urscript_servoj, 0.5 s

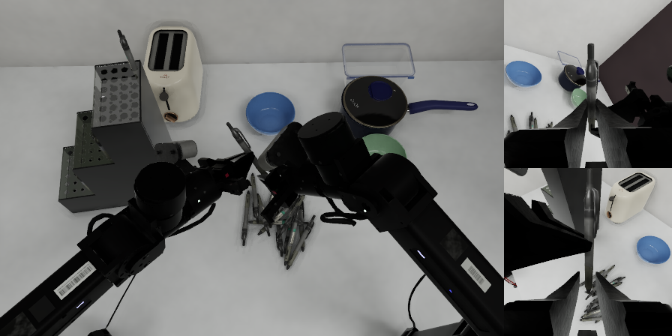R joints 42 87 106 -62 -9 -7, 286 -19 301, 39 60 -70, 80 -59 -7, 20. L joints -43 70 67 -9 3 -43, 304 14 327, 68 -70 -24, -39 -62 68, 10. Camera 0 0 902, 44 1 -90, 0 -100 -1
servoj([0.7317, 1.5257, 1.8458, -1.0780, -0.1585, -0.1144]) # right
rq_move(196) # right
servoj([-0.7464, 1.2239, 1.1675, -0.1624, 0.0462, -0.7476]) # left
rq_move(227) # left

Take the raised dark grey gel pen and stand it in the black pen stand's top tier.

servoj([0.7063, 1.5115, 1.8980, -1.1663, -0.1755, -0.1768]) # right
rq_move(192) # right
servoj([-0.6589, 1.2403, 1.2629, -0.2482, 0.1256, -0.6899]) # left
rq_move(255) # left
